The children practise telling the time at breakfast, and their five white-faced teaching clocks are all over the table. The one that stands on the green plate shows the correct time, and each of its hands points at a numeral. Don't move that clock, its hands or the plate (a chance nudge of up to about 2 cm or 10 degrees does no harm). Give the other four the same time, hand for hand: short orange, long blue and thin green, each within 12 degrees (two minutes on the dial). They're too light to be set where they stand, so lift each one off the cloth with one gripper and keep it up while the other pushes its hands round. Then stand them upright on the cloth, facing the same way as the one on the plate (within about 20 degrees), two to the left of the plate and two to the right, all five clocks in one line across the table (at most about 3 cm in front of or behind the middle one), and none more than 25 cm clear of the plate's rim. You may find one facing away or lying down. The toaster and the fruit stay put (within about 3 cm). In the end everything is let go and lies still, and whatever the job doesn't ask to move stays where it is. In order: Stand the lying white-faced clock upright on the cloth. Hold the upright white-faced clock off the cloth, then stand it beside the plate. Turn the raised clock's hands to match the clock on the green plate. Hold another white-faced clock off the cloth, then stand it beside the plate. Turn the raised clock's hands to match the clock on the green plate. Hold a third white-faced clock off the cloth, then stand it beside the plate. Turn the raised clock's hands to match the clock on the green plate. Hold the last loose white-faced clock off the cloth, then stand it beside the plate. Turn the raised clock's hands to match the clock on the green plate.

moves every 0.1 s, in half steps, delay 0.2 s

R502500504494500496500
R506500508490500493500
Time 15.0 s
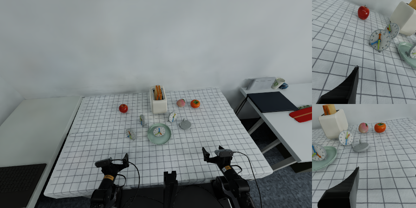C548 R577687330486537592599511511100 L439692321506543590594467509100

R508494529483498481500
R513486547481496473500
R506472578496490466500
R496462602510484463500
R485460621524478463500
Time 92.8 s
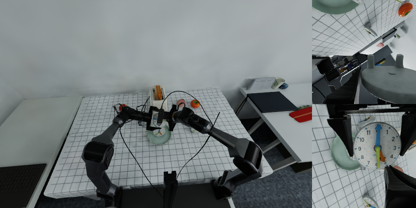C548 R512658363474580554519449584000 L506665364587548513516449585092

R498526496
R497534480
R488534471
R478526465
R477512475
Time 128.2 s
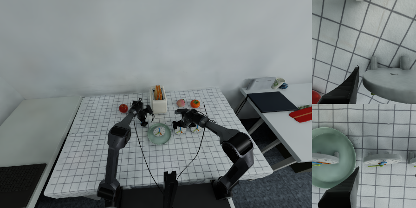C548 R540696371493596528599504512100 L467716397503599514542511410098

hold
hold
L502500498500500500479
L500500498500500500479
L500500498500500500487
L500500498500500500487
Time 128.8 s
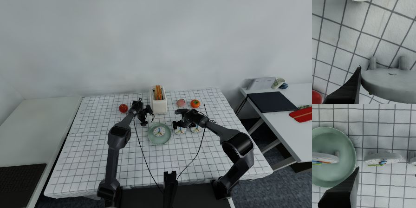C548 R540696371493596528599504512100 L467716397504599514542511410092

L500500498500500500487
hold
hold
L500486498502500498490
L500472498
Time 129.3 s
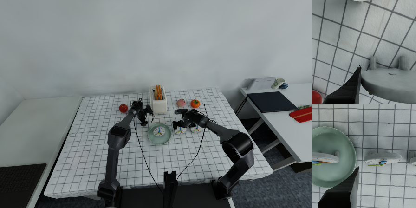C548 R540696371493596528599504512100 L467716397504599514542511410092

L502428496508498494490
L504386492514494493490
L519356479513476479490
L534350466508458466490
R500498500 L551382451493436450490
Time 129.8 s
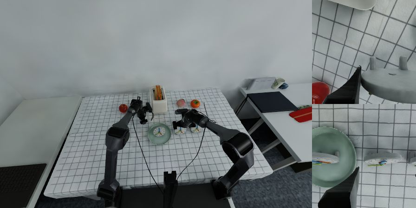C548 R540696371493596528599504512100 L467705397506598520543516411092

L561412441481424441490
R492482496506482500460 L567450440469416438490
R484468491512464501460 L570474438459414440490
R473444482524436499460 L570486438451416441490
R463426478534416498460 L569488440447418443490
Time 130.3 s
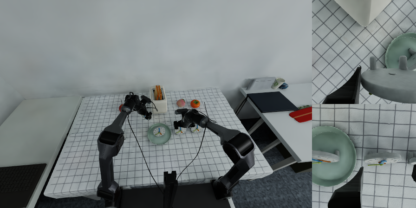C548 R540695370492595529598503517076 L477686388527594521580490441092

R459412476544404496460 L571478444445420445490
R459406474550402493465 L571470448443420445490
R464406472557404489481 L569454448441420447490
R466406468561406487500 L567442450439422447490
R468408468563414485500 L563428449435424448490
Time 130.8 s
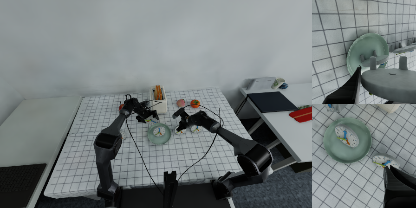C548 R533679364473588540572491569002 L490684376550586509586449505092

R468412468565420486500 L561422451431428448490
R455430481553440489500 L555422455433436452490
R442448493540458492500 L548426457434444456490
R436468504522480497500 L536444468454462469490
R435474516514492501500 L525460477469478478490
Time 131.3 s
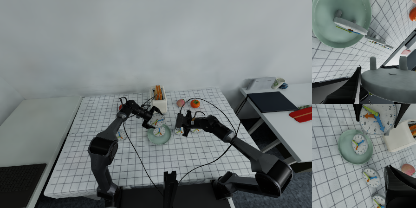C548 R527663356454574550523455587000 L501672367572569507547444568092

R455484520508500502500 L515476487487490487490
R471490518504502504500 L508484492494498494490
R483492515504502504500 L506486494
R489492513504502504500 L506486496
R491492514504502504500 L506486498
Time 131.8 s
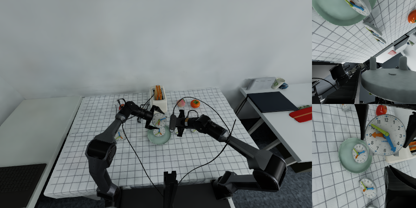C548 R518661356452571551515450585000 L505667364577563506532453583092

R491490514504504504500 L506486498
R491492514504502504500 L506486498
R493492510 L504488498
R496496506 L504492498
R498498502 L502496498
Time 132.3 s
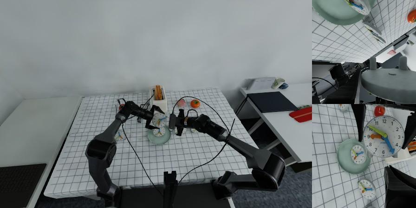C548 R517660357452570552517449584000 L505667364578563507531453582092

hold
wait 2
R484496499495512486500
R468494500490524471500
R466498502488530465500
R478510505488532465500
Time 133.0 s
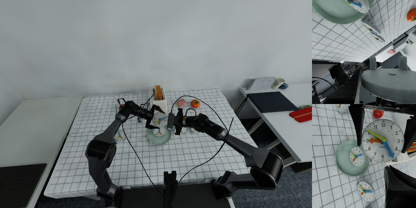C548 R514659358454571553517449584000 L506666364578562507531452582092

R494518506491522475500
R504520506495514486500
R507528512496508492500
R505532516498506496500
R503526514
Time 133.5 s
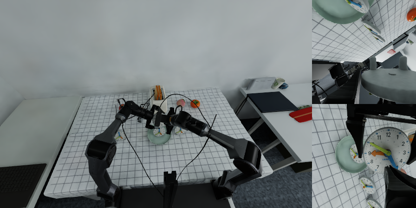C548 R508660359473580554520450584000 L506666364578562506531452582092

R505518510
R511504517
R515496525
R510488531
R502482530
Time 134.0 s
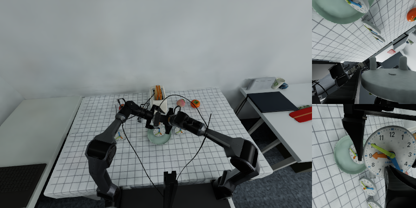C548 R508663362474580554521450584000 L506666364578562506531452582092

R497484526
R493486522496502496500
R489490515494502496500
R485492511494502496500
R482494505496502496500
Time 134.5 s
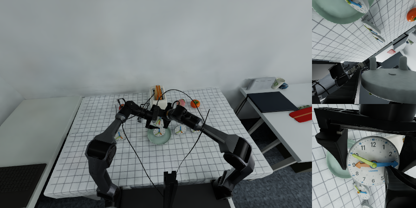C548 R505659368473579555521449583000 L506666364578562507531452582092

R478498499496502496500
R476502493496496504500
R475506487495490512500
R475508483495486518500
R473508478497482522500
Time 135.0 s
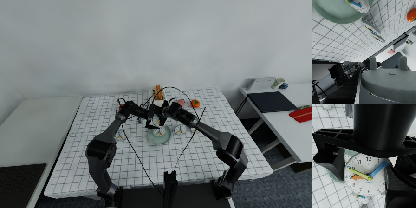C548 R499657369472579554521450584000 L505666364578562507531453583092

R483510481497488518500
R491510483497492512500
R501508490498496506500
R506506494
R508506496
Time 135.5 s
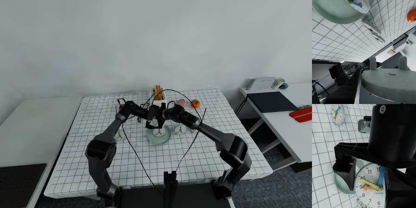C548 R494657366458576550519454586000 L505666364578562506531453583092

R508506496
R510506497
R508504498
R506504500
R504502500
